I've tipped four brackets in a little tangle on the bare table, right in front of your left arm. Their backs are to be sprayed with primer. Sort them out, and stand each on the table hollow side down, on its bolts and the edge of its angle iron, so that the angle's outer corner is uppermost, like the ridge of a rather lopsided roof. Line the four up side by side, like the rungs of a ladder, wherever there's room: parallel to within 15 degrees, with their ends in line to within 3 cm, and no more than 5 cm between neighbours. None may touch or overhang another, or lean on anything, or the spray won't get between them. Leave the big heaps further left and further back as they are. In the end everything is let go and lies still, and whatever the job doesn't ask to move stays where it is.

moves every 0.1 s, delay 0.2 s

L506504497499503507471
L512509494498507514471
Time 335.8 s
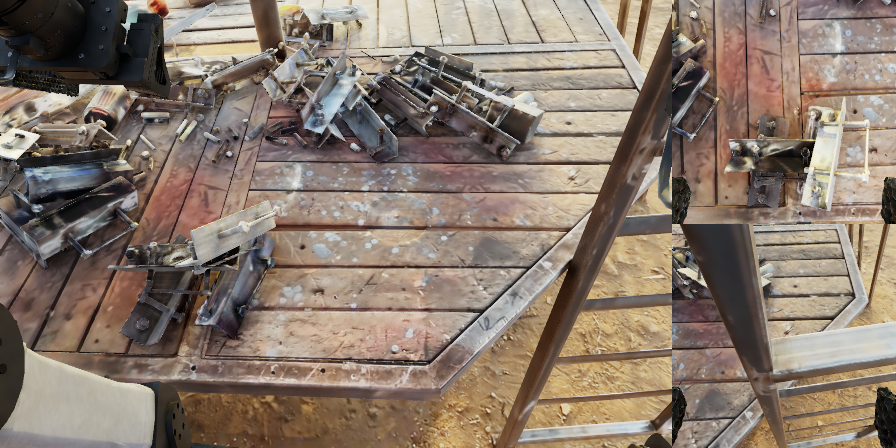C549 R579565335509556582599502488094 L443563351504587549599502488094

L516514492497509520485
L512515490498509523500
L507512489500507524500
L504510490502506525500
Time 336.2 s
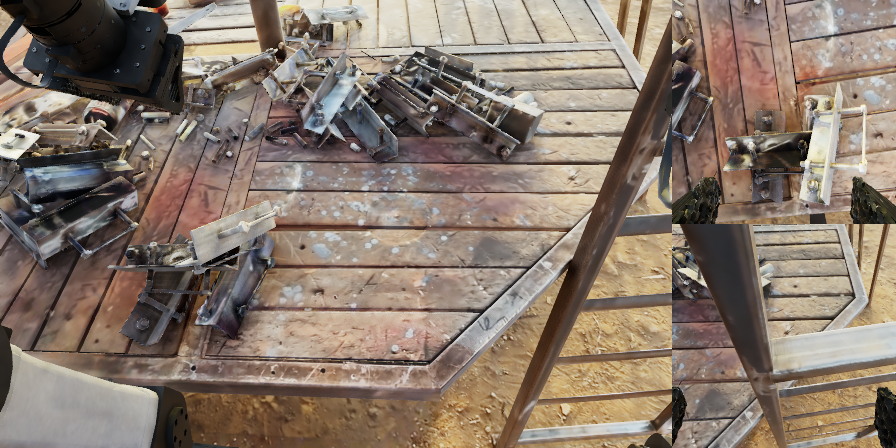C549 R579565335509556582599502488094 L450567350500590544596512476065

L504511491503505525500
L504512492503505525500
L503513493503505525500
L503513494504505525500
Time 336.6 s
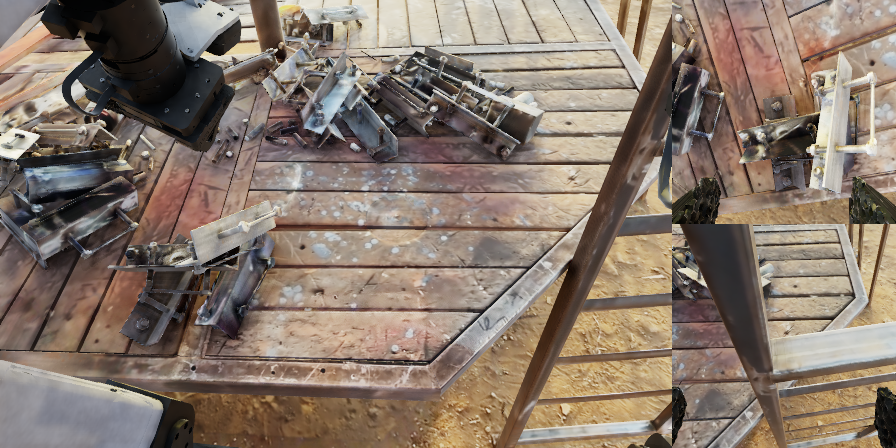C549 R579565335509556582599502488094 L456574346485590541586532461065

L503516494504505525500
L505518495503505525500
L505521496503505525500
L506522496502505526500
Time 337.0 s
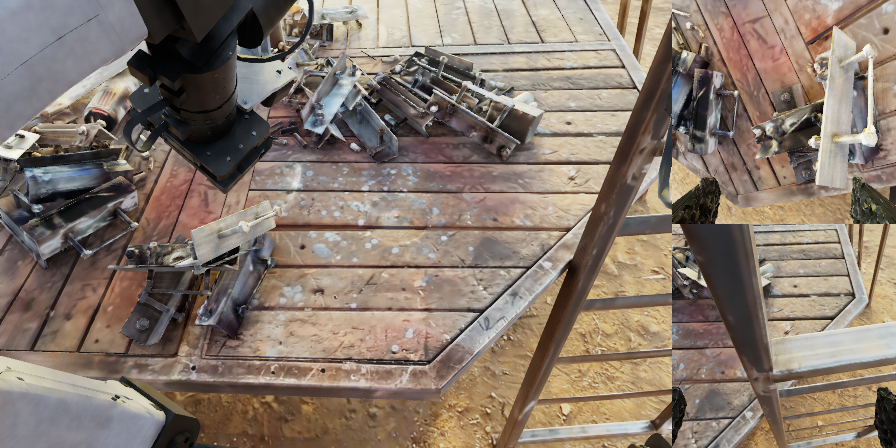C549 R579565335509556582599502488094 L461580343471585543571549450065

L506524495502506526500
L506523495503507526500
L505522496503507525500
L504519497504506523500
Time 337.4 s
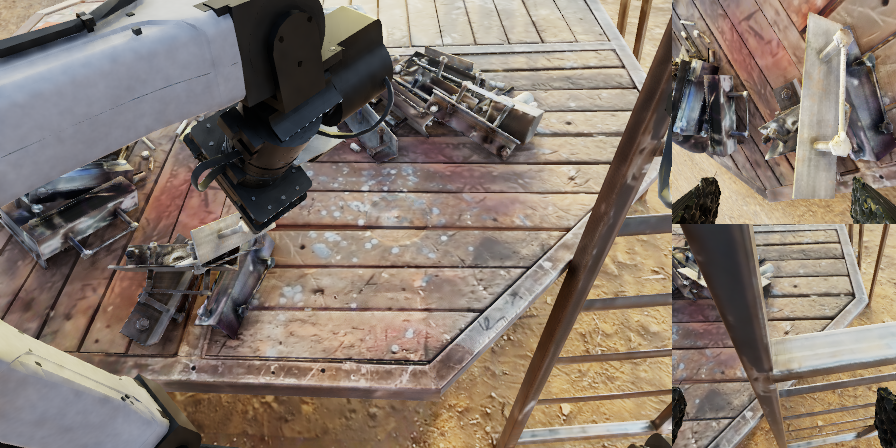C549 R579565335509556582599502488094 L467590341457578545552562442065

L502514499504505519500
L500510499504504516500
L498506500504503514500
L498505500504503513500
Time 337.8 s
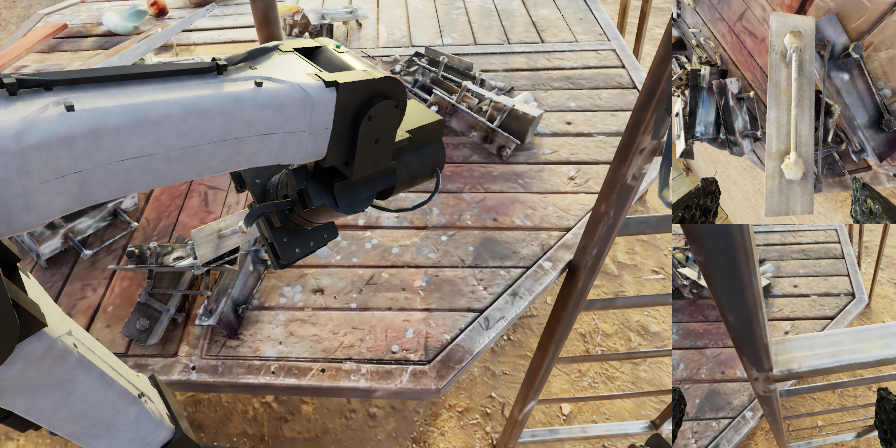C549 R579565335509556582599502488094 L471598339448571547536569437065

L497504499503503512500
L496503499503503511500
L496502499503502510500
L496502500503503511500
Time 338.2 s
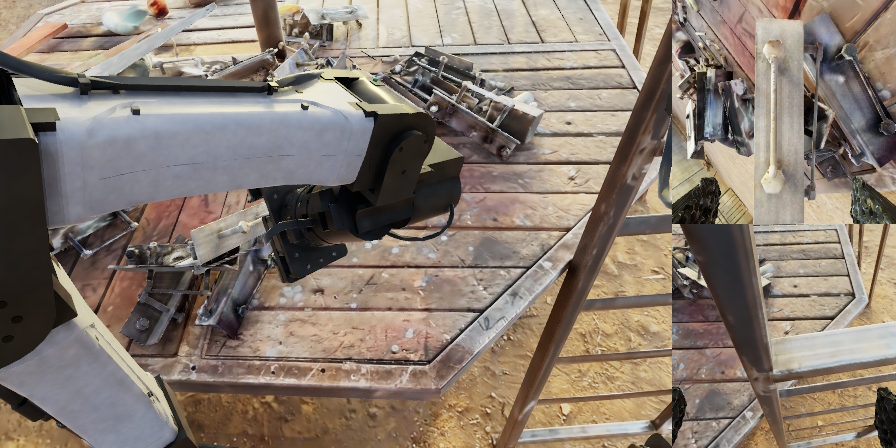C549 R579565335509556582599502488094 L473602338443566550527572436065

L496502500503503511500
L495500500503502509500
L494497500503501508500
L493495501503501507500
